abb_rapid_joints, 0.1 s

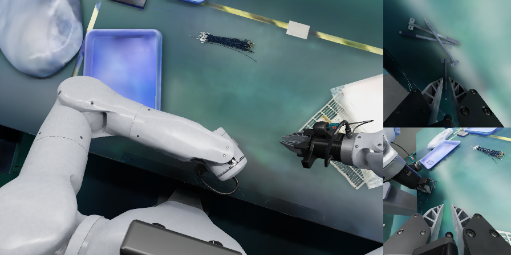R joints -146 60 73 -105 105 -34 43, 294 -205 119, 1 71 -71, 87 -35 -35, 14. L joints 42 -71 4 -111 -141 -58 86, 195 -45 14, -1 -1 -100, 82 -58 0, 12. Camera 146 15 855, 15 4 -99, 29 -96 0
T_ROB_R: MoveAbsJ [-146.4,60.0,73.4,-105.1,105.3,-33.6,42.8], vmax, fine, tool0;
T_ROB_R: g_MoveTo 14.3;
T_ROB_L: MoveAbsJ [41.5,-71.1,3.9,-111.0,-141.2,-58.3,85.8], vmax, fine, tool0;
T_ROB_L: g_MoveTo 12.4;

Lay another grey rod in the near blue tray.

T_ROB_R: g_MoveTo 14.2;
T_ROB_L: MoveAbsJ [39.8,-71.3,5.9,-110.5,-145.0,-59.1,82.3], vmax, fine, tool0;
T_ROB_L: g_MoveTo 0.0;
